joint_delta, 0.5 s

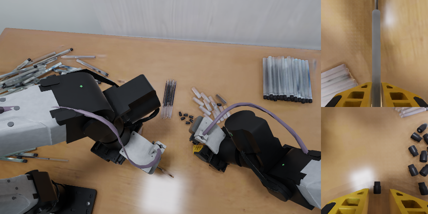R joints 48 87 23 15 -14 -15, 186 -41 14, 25 64 -72, 93 -37 -1, 19. L joints -49 81 53 -62 3 62, 141 137 77, -4 -2 -100, -93 36 3, 8. Camera 56 6 554, 38 13 -91, 14 -99 -8

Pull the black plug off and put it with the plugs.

R498506500507499490501 L495501500499476495492
